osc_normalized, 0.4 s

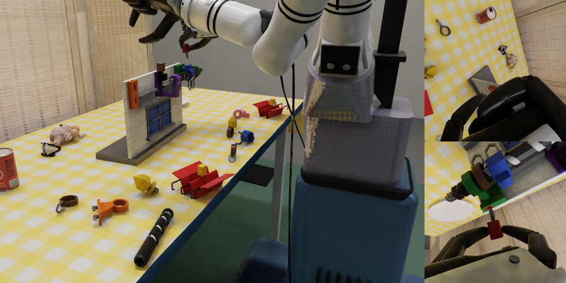R 456 -119 262, 66 -5 -75, 38 88 28, 15, tips -7 80 131, -5 120 138, -14 89 85, -32 88 81, -51 93 79. L 364 265 338, 66 -14 -73, 66 -36 66, 33, tips 13 68 134, 15 123 141, 20 86 84, 37 87 77, 55 94 72. Camera -49 878 391, 36 -86 -35, -92 -39 0

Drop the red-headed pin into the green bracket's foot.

[0.101, -0.029, 0.029, -0.218, -0.250, -0.282, 1.00, 0.000, 0.000, 0.000, 0.000, 0.000, 0.000, 0.000, 0.000, 0.000, 0.000, 0.000, 0.000, 0.000, 0.000, 0.000, 0.000, 0.000, 0.000, 0.000, 0.000, 0.000, 0.36, 0.000, 0.000, 0.000, 0.000, 0.000, 0.000, 0.000, 0.000, 0.000, 0.000, 0.000, 0.000, 0.000, 0.000, 0.000]
